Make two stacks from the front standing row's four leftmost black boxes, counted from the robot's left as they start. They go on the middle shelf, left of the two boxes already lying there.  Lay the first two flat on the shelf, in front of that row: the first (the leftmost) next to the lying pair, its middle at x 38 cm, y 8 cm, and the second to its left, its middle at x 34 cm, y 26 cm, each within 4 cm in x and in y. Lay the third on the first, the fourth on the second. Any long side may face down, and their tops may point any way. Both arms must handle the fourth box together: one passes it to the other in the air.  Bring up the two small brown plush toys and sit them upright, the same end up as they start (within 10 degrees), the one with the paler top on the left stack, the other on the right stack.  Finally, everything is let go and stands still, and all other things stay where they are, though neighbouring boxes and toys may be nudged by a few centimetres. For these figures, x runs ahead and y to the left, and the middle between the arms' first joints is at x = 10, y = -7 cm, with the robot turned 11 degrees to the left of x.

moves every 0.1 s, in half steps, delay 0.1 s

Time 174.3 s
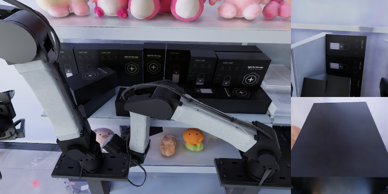C536 R486665396506531595485406531065 L398597362488520597496402520098

hold
hold
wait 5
R516508497504500499490
R532516495508500497490
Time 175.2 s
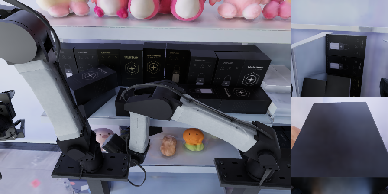C536 R485665396505530595487406531065 L398597362488520597496402520098

R547516492509502494490
R563516490510504488490
R575508498511510494490
R580500507512514500490
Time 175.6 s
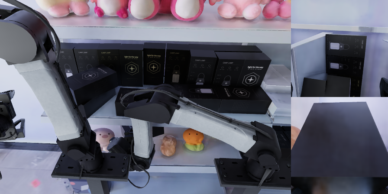C536 R490666395504524597494403524065 L398597362488520597496402520098

R570490480512512502490
R561484452511510502490
R548484448508508501490
R540478437509504505490
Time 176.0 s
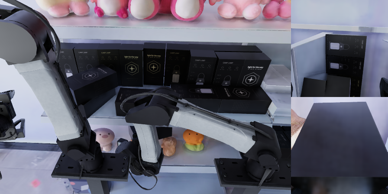C536 R499666390508519598495402520065 L398597362488520597496402520098

R536470433511504508490
R531468452510504509490
R529454453513504516490
R530444450515502520490
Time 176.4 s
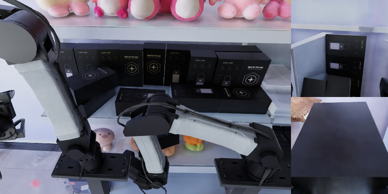C536 R504667381507518598492402519065 L398597362488520597496402520098

R540442437513496520490
R544444432512492522490
R533450454509496521490
R527450453499492529490
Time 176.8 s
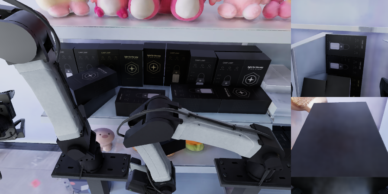C536 R511664370500517599492402517065 L398597362488520597496402520098

R524452451491488530490
R519456452488488526490
R513444441485482521490
R511422429481478517490
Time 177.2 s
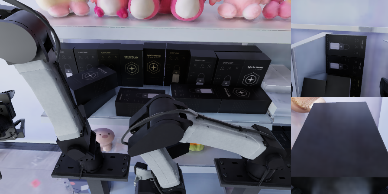C536 R514660361491523597499403523065 L398597362488520597496402520098

R503430445487484518490
R500454474495494519490
R508482499498502512490
R517486505
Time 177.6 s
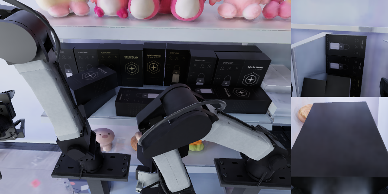C536 R512653354481528594504405530065 L398597362488520597496402520098

R517484505
R517484507
R511484504
R503486504
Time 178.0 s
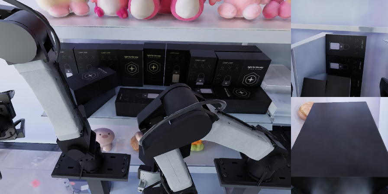C536 R515652354482529594503405530065 L398597362488520597496402520098

R498488502
R501492504
R503494504
R502496502
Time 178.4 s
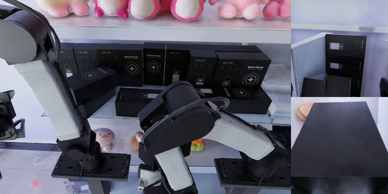C536 R514651354482528594504405529065 L398597362488520597496402520098

hold
hold
hold
R506478465485494507490
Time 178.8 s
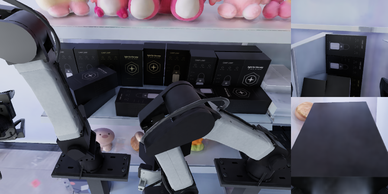C536 R514651354482527594504404529065 L398597362488520597496402520098

R517458428470488513490
R515442404456482526490
R512446401446480531490
R523452415449480521490
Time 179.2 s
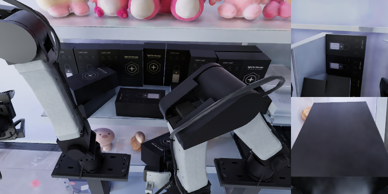C536 R517638343470538587504409541065 L398597362488520597496402520098

R533456428457480507490
R530456438467478499490
R521454444475476498490
R507442454490472500490
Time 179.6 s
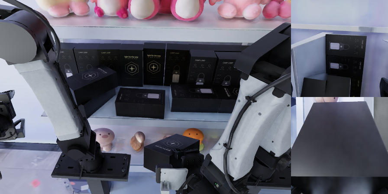C536 R522626333456548576500416554065 L398597362488520597496402520098

R496428466504468501490
R495414493522472500490
R493402517538476498490
R471388519541484503490
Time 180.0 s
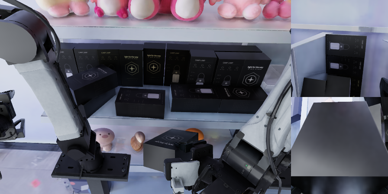C536 R521612331444543571498414550065 L398597362488520597496402520098

R447378511540490508490
R435388513537498502490
R429396512534504496490
R430412518535506488490
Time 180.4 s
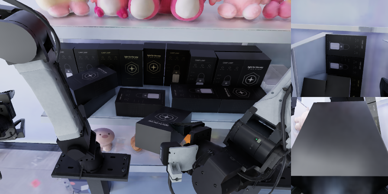C536 R514596334440527575505407537065 L398597362488520597496402520098

R430428520532508485490
R432440527529510481490
R431450536525512480490
R432470545519508479490
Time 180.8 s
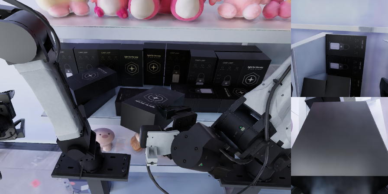C536 R505585340448516584510404525065 L398597362488520597496402520098

R431488548513504480490
R442514554512500474490
R449534557509496470490
R455536532505488471490
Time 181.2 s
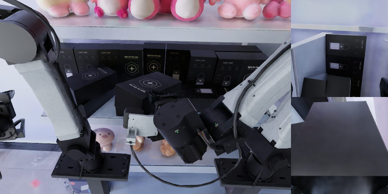C536 R501583352460510591512402516065 L398597362488520597496402520098

R453540534506486473490
R446534541503486483490
R432524556506486487490
R425518559508484489490
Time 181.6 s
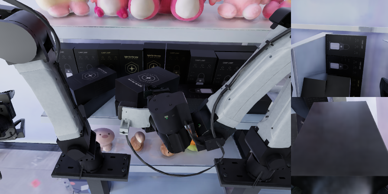C536 R499586362467508594508401511065 L398597362488520597496402520098

R423512537507478491490
R419514536509476490490
R414512534509474494490
R418516534509474494490
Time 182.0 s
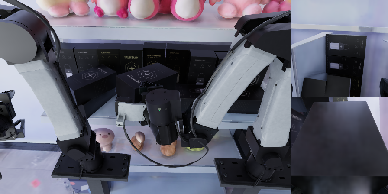C536 R497588371473504596507400506065 L398597362488520597496402520098

R433522523507476491490
R441522512505476491490
R444520507503476495490
R446516507502476498490
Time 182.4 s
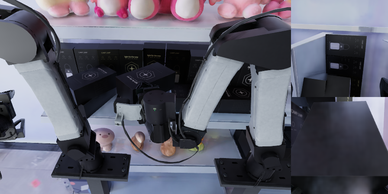C536 R497593375476503597501400504065 L398597362488520597496402520098

R448514504502476498490
R448512504500476500490
R448514502500476500490
R448514502500478500490
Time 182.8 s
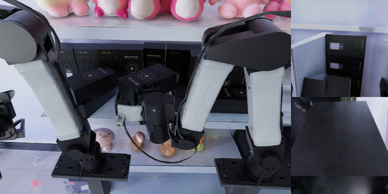C536 R498595377478504597499400503065 L398597362488520597496402520098

R450516502502478502490
R450510502500478502490
R449506500500478502490
R447502499500476502490
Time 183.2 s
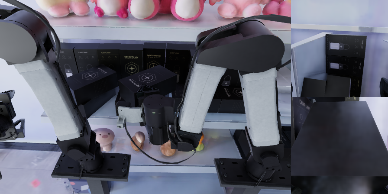C536 R498597377478504598498400503065 L398597362488520597496402520098

R447500499501476504490
R447500499501476504490
R447500499501476504490
R449502496500476502490
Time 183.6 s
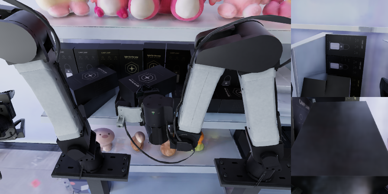C536 R497597378479503598499400503065 L398597362488520597496402520098

R454500493500476502490
R462500492500478500490
R472500492500482500490
R479500495498488500490
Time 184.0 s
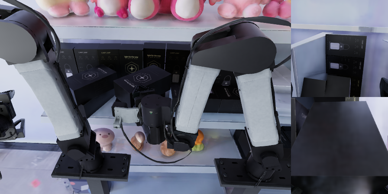C536 R493597378472503596498400503065 L398597362488520597496402520098

R487500496498492500490
R493500497
hold
hold
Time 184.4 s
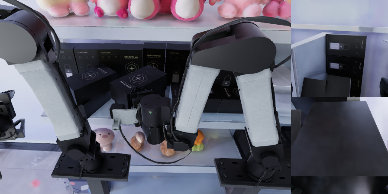C536 R491598377468504595497400503065 L398597362488520597496402520098

R502496500
R502496500
R502494500
R502494502
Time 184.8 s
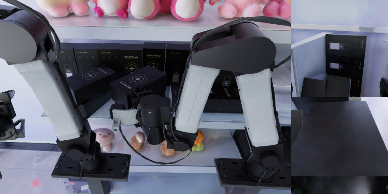C536 R491598377468504595497400503065 L398597362488520597496402520098

R502494500
R502494500
R502494502
R502494502
R502494500
R502494500
R502494500
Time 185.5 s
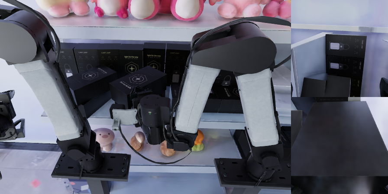C536 R491598377468504595498400504065 L398597362488520597496402520098

R502496500
hold
hold
hold
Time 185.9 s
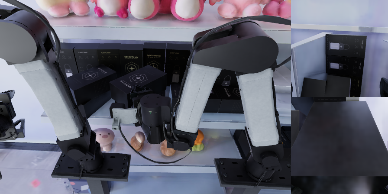C536 R491597377468504595498400503065 L398597362488520597496402520098

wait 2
R500518500500498498490
R498536500499498494490
R500542502499498494490
R501556504498498488490
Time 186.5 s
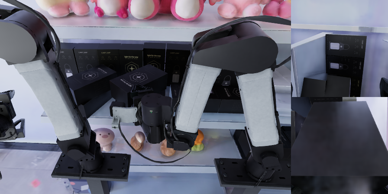C536 R491597377469503595501400503065 L398597362488520597496402520098

R501554504498498490490
R501552506499500492490
R503554504498498488533
R504556501495498485533
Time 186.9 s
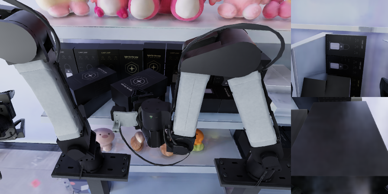C536 R492601377469503595500400503076 L398597362488520597496402520098

R504550501495498485521
R506552499495498483500
R509554503495500483500
R511554506495502485500
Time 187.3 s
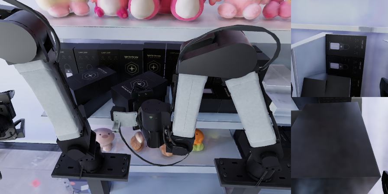C536 R491601378469502595501400503097 L398597362488520597496402520098

R524552486497502484500
R533550468497504484500
R542552459497504480500
R541554455494502479500
R523532454498498486500
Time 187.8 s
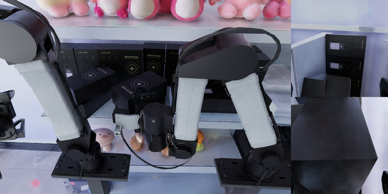C536 R495602374472502596500400503097 L398597362488520597496402520098

R506512450499494496500
R502508461499492496500
R507516479499496494500
R513526490498498490500
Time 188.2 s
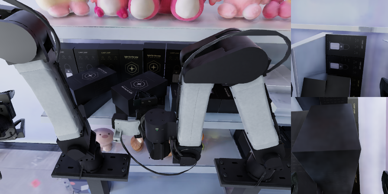C536 R494600368470501595504400502097 L398597362488520597496402520098

R511530492498498488500
R511530490498496488500
R509530490498496488500
R509528492498496488500
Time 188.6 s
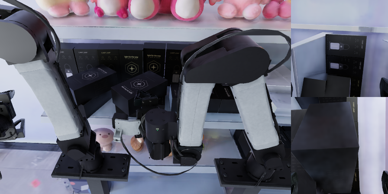C536 R495600368470501595503400502097 L398597362488520597496402520098

R505524495498496490500
R504520497499498492500
R500516498499498494500
R498512498
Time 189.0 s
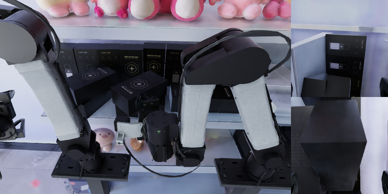C536 R496602367470503595500400503097 L398597362488520597496402520098

R498508498
R498504498
hold
hold
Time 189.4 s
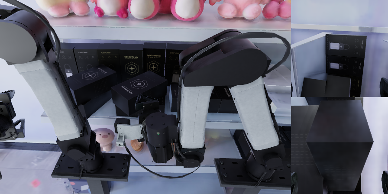C536 R496603367470503595499400503097 L398597362488520597496402520098

hold
R508512499494504515500
R516522499488508528500
R528536495484512541500
R538542496482516550500
